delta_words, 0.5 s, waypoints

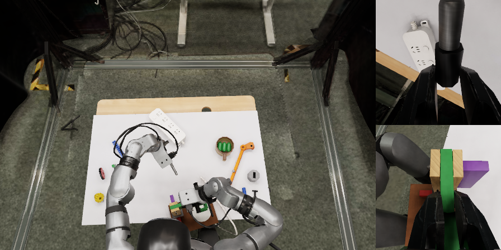R -21 998 104, -66 71 -24, -29 5 95, 12. L -115 1018 332, 14 96 25, -85 25 -47, 22. Camera 1196, -1 92 38, 100 1 0

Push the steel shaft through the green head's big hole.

R left 27 up 10 away 36 tipaway 2 ccw 7 tipleft 2 close 12 L right 0 tipaway 0 close 22
